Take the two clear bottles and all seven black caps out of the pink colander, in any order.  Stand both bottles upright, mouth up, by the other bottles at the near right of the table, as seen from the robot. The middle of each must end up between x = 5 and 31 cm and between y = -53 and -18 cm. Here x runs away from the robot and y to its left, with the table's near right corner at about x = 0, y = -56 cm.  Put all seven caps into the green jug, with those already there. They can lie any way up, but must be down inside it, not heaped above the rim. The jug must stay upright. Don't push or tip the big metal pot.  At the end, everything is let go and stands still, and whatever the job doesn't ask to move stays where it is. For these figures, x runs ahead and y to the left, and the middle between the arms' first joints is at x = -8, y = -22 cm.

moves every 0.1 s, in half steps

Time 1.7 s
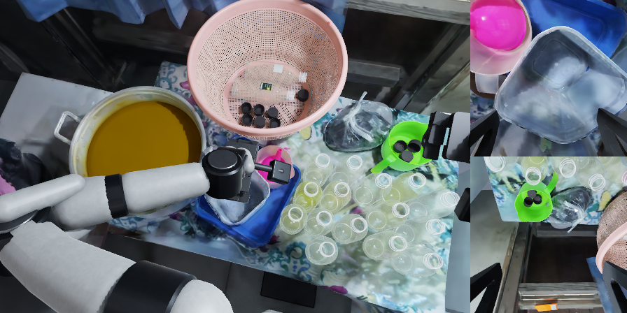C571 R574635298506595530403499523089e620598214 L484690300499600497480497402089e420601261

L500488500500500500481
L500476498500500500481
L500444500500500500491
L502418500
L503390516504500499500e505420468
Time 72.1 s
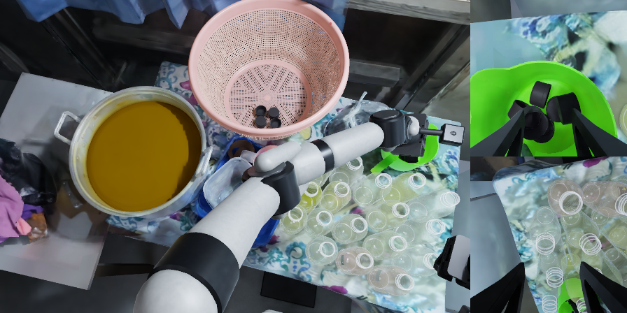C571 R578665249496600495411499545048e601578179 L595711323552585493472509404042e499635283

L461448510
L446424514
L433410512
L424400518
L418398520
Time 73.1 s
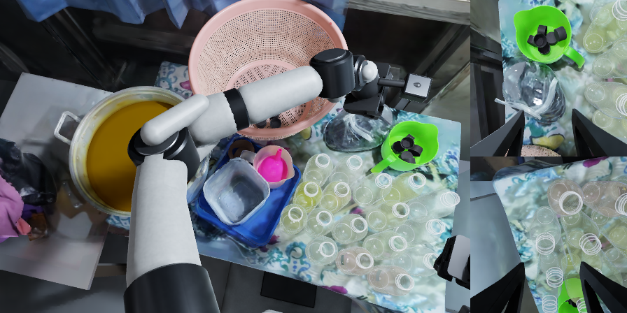C571 R578665249496600495411499545048e601578179 L557669333545589491463510407042e462610289

L380462558509516512500e435460483
L376478563511518514500e445474483
L375492564510518516500
L375498564510518518500
L375494566510518516500
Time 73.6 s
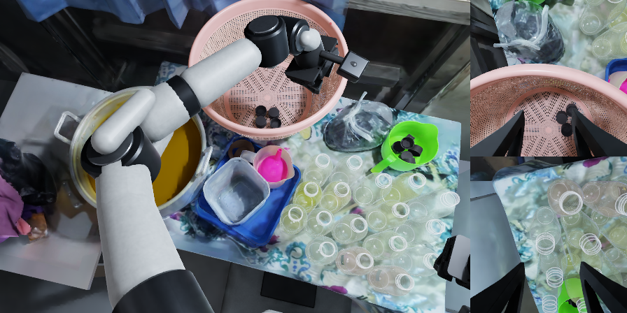C571 R578665249496600495411499545048e601578179 L527665348532595491445511417042e450604286

L380510562510520516500
L382530560510520518500
L399570542508520517500
L413598531505518515500
L442616514504516511500
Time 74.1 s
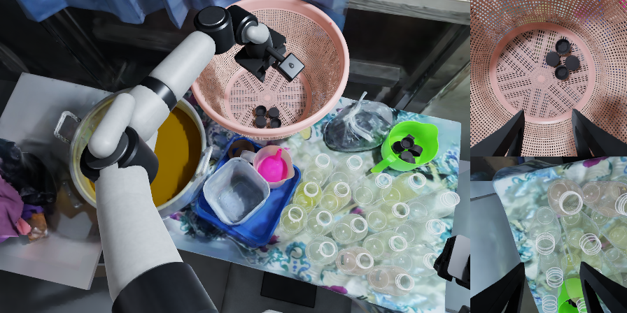C571 R578665249496600495411499545048e601578179 L500679361515599496429508430042e449608286

L470620504504514507500
L489610496503510503500
L493602495501508504500
L493588497501508504500
L497578497502506502500
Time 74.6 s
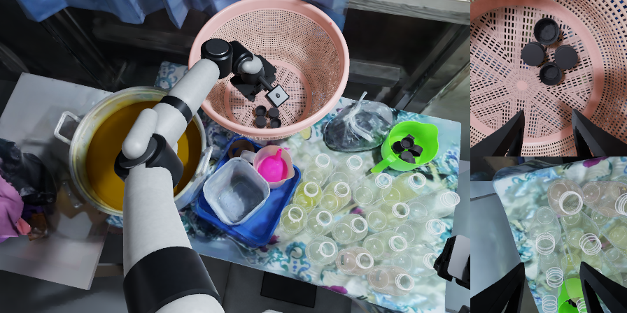C571 R578665249496600495411499545048e601578179 L495704361509600498423505437042e455620288

L501560496
L499548496500504500500
L500530500
L504520499
L506508501
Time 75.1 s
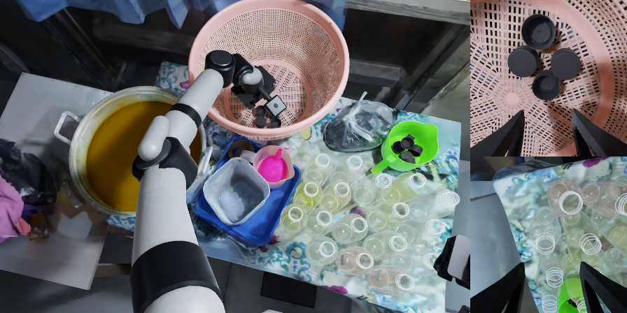C571 R578665249496600495411499545048e601578179 L494714361508600498421505438042e459625289

L504504499
hold
hold
L504512501502500500517
L504522501502500500517
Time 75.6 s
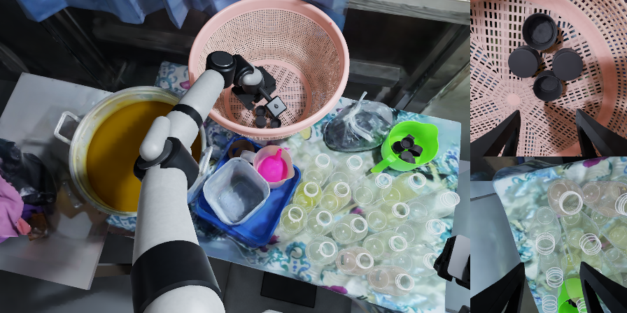C571 R578665249496600495411499545048e601578179 L494715361508600499421505439054e460626289

L505532497500500500509
L507536496
L509532496
L509530496
L505526497
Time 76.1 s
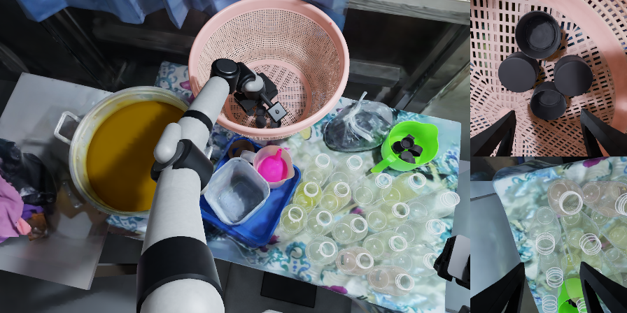C571 R578665249496600495411499545048e601578179 L495722361508600499421505439058e464630289

L505526497
L505522497
L505518495
L505510497
L502504500
